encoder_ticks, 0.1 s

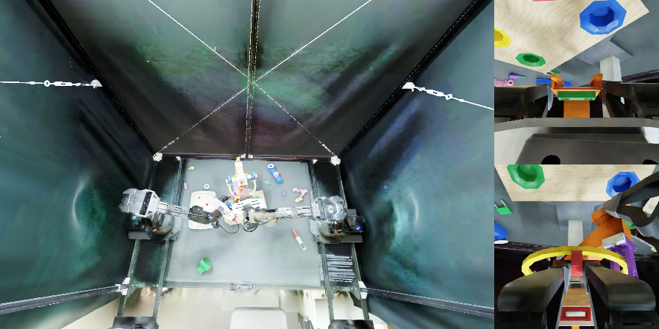R joints 4 18 -11 -37 79 -92, 99 9 208, 58 14 -80, -21 98 1, 9. L joints -5 0 38 65 43 75, 108 72 125, 58 -45 -68, 60 80 -1, 47. Camera -218 19 1240, 44 -2 -90, 1 -100 2
2089,2249,1923,1631,2942,1006,9,1991,2052,2480,2784,2537,2905,47

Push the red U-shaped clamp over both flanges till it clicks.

2106,2239,1930,1643,2947,1012,0,1991,2052,2480,2784,2537,2905,3
